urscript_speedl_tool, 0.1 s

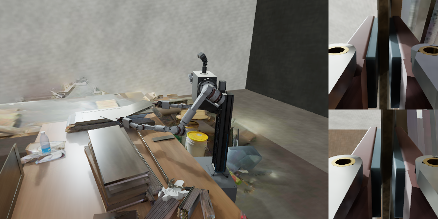R -121 792 2356, -96 1 29, 1 100 0, 5. L -450 797 1911, -77 1 64, 1 100 0, 5. Base. Head 0 35. Camera 949, 0 34 94, 100 0 0

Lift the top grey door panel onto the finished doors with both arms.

speedl(in_tool([0.004, 0.033, 0.001, 0.04, 0.02, 0.01]), a=5) # right
rq_move(255) # right
speedl(in_tool([0.000, 0.027, 0.007, 0.01, 0.00, 0.03]), a=5) # left
rq_move(255) # left
set_base([0.000, 0.000, 0.00])
set_head([0.00, 0.00])
